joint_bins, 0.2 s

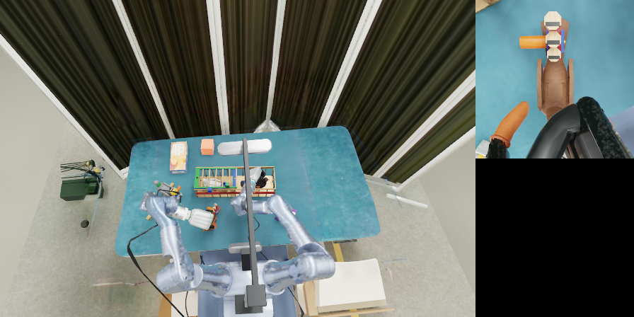R joints 95 -115 29 -49 26 78 -97, 497 -101 66, 0 1 -100, 100 -5 0, 50, tips -41 87 122, -59 128 142, -43 77 79, -57 76 66, -73 78 57. L joints -75 -88 65 -56 105 106 27, 284 176 101, 8 -5 -100, -47 -88 1, 63, tips 17 84 131, 34 142 143, 30 84 80, 44 81 69, 59 84 56. Camera -103 22 1354, 51 -1 -86, -6 -100 -2

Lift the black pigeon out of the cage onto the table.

129 142 132 108 133 139 125 3 128 128 128 128 128 128 128 128 128 128 128 128 128 128 128 128 128 128 128 128 128 128 172 128 128 128 128 128 128 128 128 128 128 128 128 128 128 128
